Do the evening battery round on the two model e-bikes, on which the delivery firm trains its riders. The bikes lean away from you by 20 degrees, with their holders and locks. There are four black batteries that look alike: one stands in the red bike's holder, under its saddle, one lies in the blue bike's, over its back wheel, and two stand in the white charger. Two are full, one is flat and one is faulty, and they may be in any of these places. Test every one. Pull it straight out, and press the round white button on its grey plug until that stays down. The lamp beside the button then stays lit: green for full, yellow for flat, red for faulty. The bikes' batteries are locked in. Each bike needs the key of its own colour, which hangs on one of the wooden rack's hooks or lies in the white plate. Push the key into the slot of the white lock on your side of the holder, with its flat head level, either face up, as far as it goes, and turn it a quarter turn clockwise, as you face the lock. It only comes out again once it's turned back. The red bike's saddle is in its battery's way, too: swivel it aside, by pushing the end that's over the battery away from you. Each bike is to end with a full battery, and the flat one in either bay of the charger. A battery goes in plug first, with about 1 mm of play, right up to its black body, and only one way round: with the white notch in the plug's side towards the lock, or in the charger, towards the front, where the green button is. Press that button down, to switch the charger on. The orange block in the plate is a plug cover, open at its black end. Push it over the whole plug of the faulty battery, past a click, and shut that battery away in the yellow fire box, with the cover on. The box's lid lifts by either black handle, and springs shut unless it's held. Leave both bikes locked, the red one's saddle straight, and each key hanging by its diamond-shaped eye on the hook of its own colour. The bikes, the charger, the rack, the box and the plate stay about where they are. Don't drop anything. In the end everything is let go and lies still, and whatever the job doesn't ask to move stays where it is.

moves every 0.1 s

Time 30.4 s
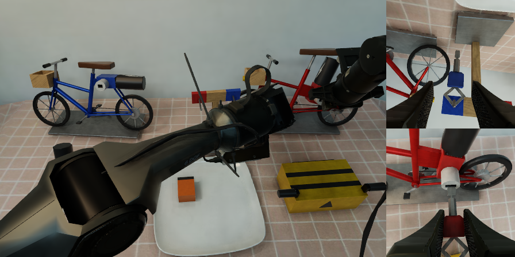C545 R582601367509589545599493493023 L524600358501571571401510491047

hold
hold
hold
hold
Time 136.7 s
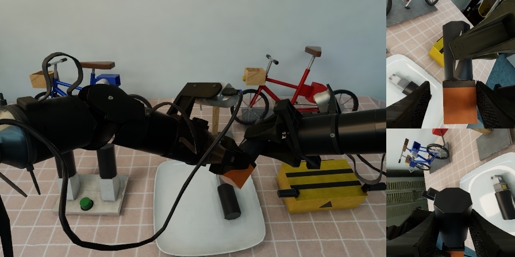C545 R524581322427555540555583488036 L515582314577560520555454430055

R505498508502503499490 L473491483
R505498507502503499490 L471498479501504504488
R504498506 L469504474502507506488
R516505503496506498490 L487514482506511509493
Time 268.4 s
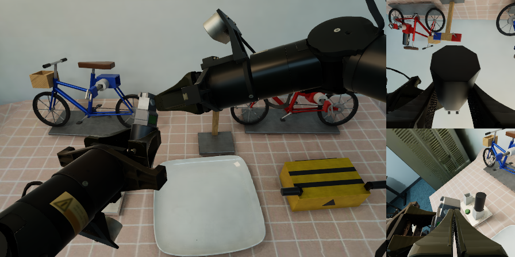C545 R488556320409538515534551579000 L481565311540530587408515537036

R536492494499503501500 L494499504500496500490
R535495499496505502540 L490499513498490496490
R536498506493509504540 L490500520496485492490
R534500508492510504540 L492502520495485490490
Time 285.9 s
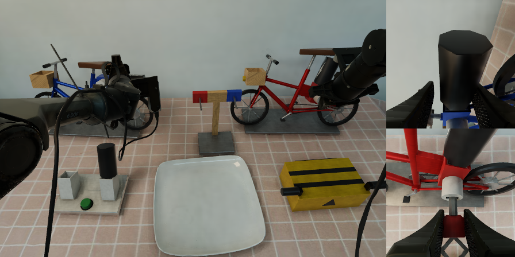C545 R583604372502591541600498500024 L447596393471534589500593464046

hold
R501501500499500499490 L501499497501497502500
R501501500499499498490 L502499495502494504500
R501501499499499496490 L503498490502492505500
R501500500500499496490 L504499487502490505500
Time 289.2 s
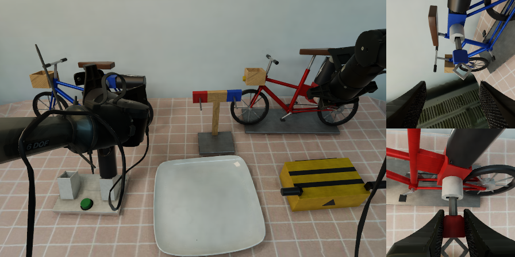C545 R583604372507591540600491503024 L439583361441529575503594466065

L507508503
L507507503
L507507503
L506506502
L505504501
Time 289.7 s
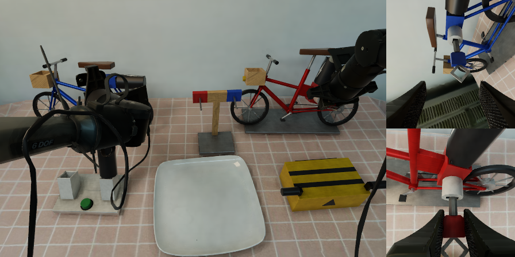C545 R583604372507591540600491503024 L439584361440529575503594466065

L504503501
L504501500
L502501500
hold
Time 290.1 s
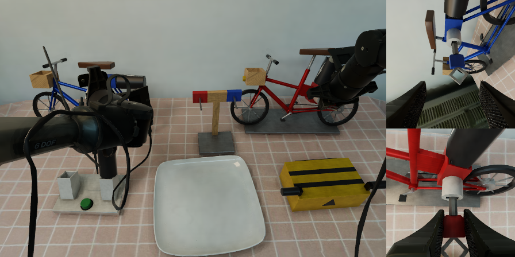C545 R583604372507591540600491503024 L440585362441529575503594466065

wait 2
R500499497
R500499494
R500498491
R500497489
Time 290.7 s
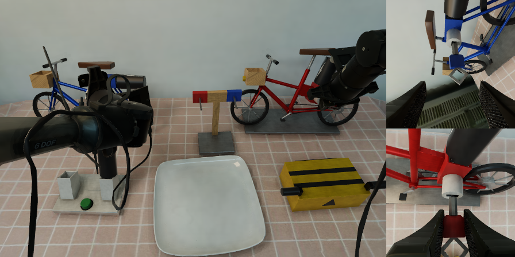C545 R583604371507591540600491503024 L440585362441529575503594466065

R500497489
R499497489
R499497489
R499496489
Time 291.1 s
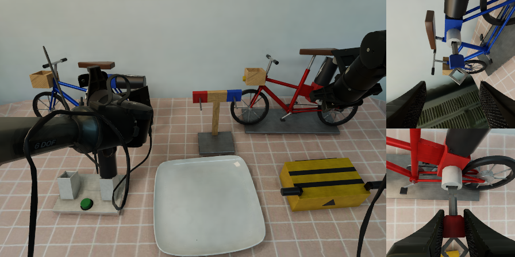C545 R583603367507592539600491503024 L440585362441529575503594466065

R499496489
R498496490
R498493494
R497491498503500500490
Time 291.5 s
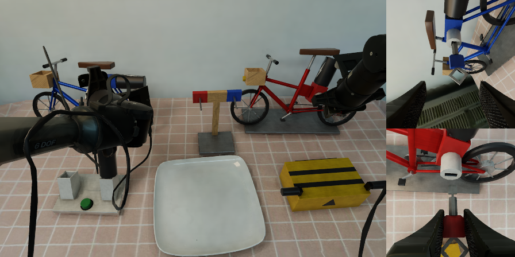C545 R583604364507593537600491503024 L440585362441529575503594466065

R497492501503500500490
R497492502503500500490
R497493502503500500490
R497493502503500500490
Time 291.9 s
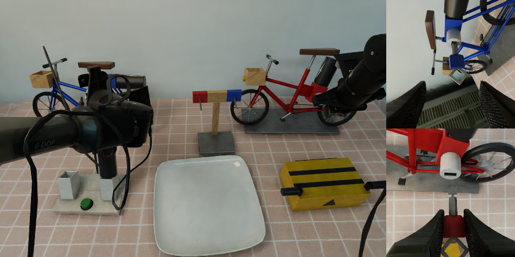C545 R584603364507592538600491503024 L440585362441529575503594466065

R497494502503500500490
R497496502
R497498502
R498499501
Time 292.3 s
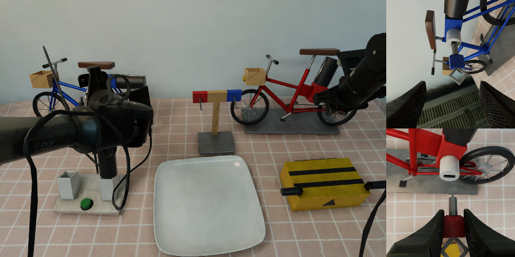C545 R584602364508592540600491502024 L440585362441529575503594466065

hold
hold
hold
hold
L511503509500504500488
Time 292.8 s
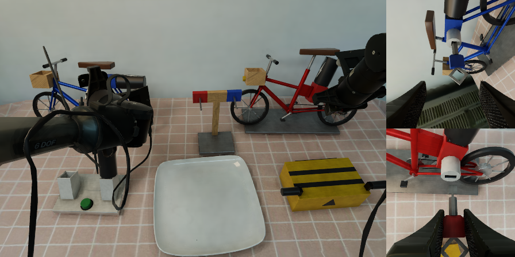C545 R583602364508591540600491502024 L440585362441529575503594466063

L523506519500507500488
L532508528500510500493
L537506532501512500500
L536506532501512501500
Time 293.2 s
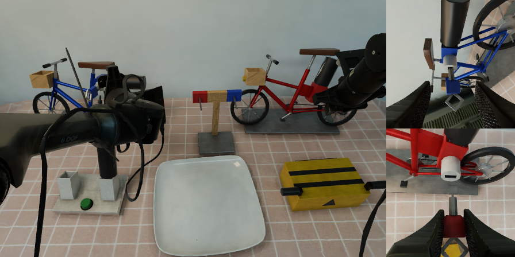C545 R583602364508591540600491502024 L449589369449531580502594465054

L536505532501512501500
L528506531501510502500
L520506531501508502500
L510505528501505502500
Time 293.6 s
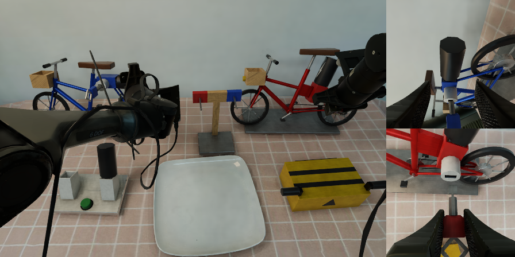C545 R583602364508591540600491502024 L458592379457531585498594465054

L502505526
L497501518
L495500516501500501493
L496499515501500501493
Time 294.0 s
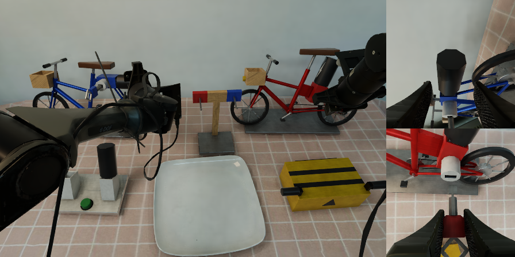C545 R583602364508591540600491502024 L458595384458531586498594466050

L496499512
L496498511
L495498510
L495497511
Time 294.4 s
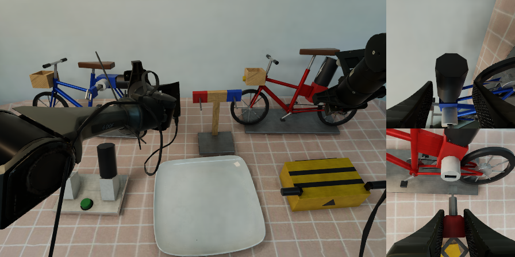C545 R583602364508591540600491502024 L457596387458531585499594465048

L495498511
L495498511
L495498511
L496497508
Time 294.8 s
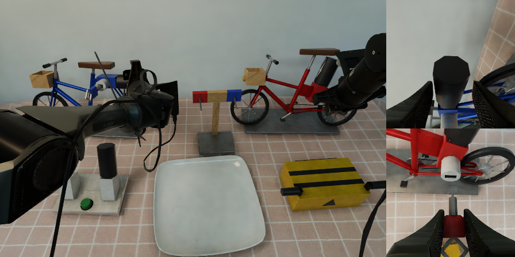C545 R583602364508591540600491502024 L456597389458531585499594465048

L497495506
L498495504
L499494504
L499495503
L498495503
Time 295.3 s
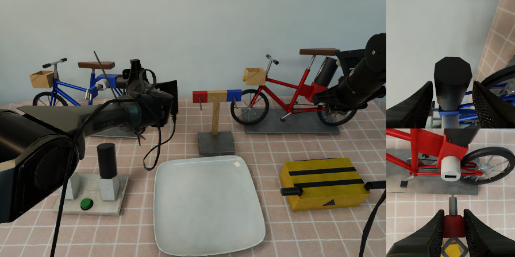C545 R583602364508591540600491502024 L456597390458531586498594466048

L499496503
L499497502
hold
hold
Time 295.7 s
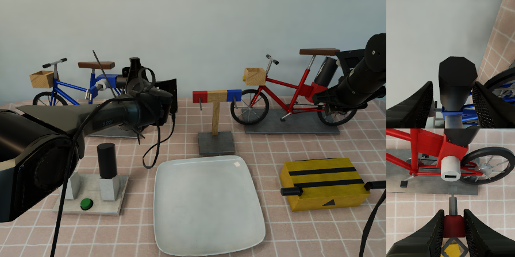C545 R583602364508591540600491502024 L455596390458530586497594466048

hold
L500500500500500500460
L500500500500500500460
L500500500500500500465
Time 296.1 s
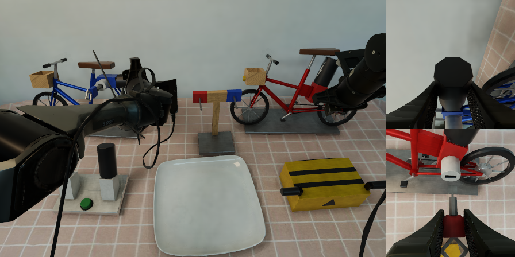C545 R583602364508591540600491502024 L455596391458530586497594466036

L500500500500500500465
L500500500500500500465
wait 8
L498500500
L496500500
L495500500
L493500500
L491500501
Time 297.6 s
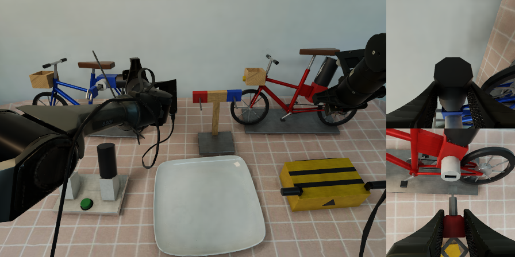C545 R583602364508591540600491502024 L455596391458530586496594466036

L490500500
L490500500
L490499499
L500500500500500500490
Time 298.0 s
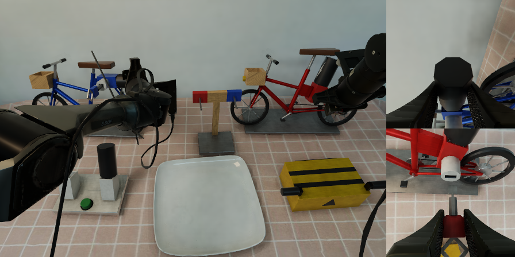C545 R583602364508591540600491502024 L455596391459529587496594466036

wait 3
L499500500500500500516
L499500500500500500517
L499500500500500500515
hold
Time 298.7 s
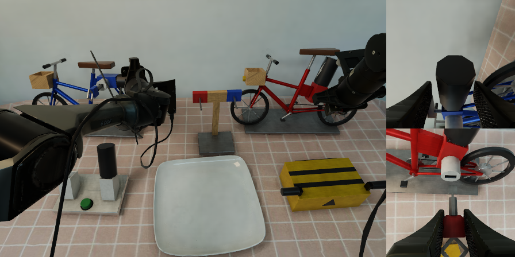C545 R583602364508591540600491502024 L455596391459529586496594466051

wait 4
L501501499
hold
hold
L500500495
L499499492
L498495487
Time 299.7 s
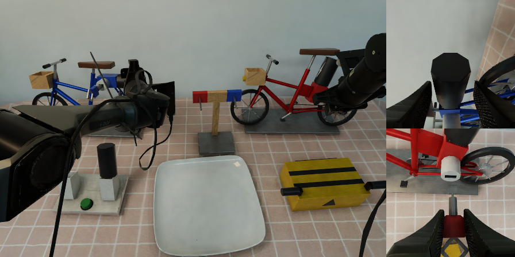C545 R583602364508591540600491502024 L454597390459530586495594465051

L499491483
L499488476
L498485472
L495480466501497500514
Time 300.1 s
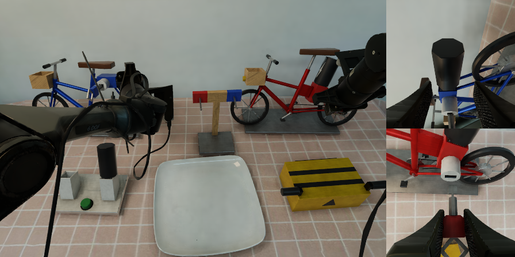C545 R583602364508591540600491502024 L454595384460531586496593464051

L492477462501496499514
L493482472501496499508
L492484470501495499500
L490484466501494499500
